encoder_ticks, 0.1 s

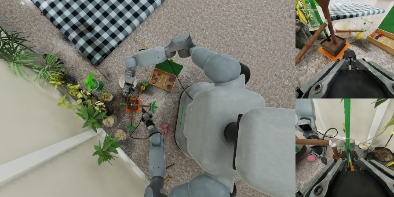R joints -34 55 -16 62 28 15 -67, 452 -43 238, 1 94 -34, 100 -2 -1, 9. L joints 23 -49 82 -89 -48 -18 -20, 340 -26 117, 49 -71 -50, -82 -57 0, 0. Camera 286 -44 1251, 2 -6 -100, -99 -15 -1
1662,2674,1861,2758,2365,2220,1286,9,2313,1485,2986,1039,1504,1841,1816,0

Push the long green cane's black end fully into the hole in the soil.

1662,2683,1857,2741,2360,2232,1285,0,2313,1485,2986,1039,1504,1841,1816,0
